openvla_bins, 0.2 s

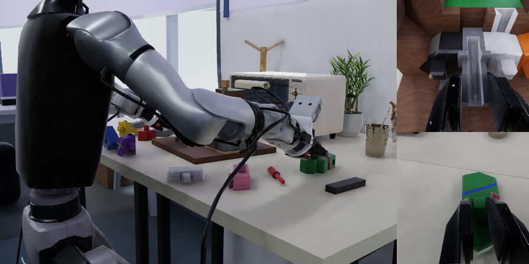R 239 38 835, 58 24 78, 77 13 -62, 14. L -37 -6 1035, 76 40 51, 49 16 -85, 22. Camera 236, 0 -98 -19

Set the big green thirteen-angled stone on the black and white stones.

128 123 127 128 128 128 6 128 128 128 128 128 128 27
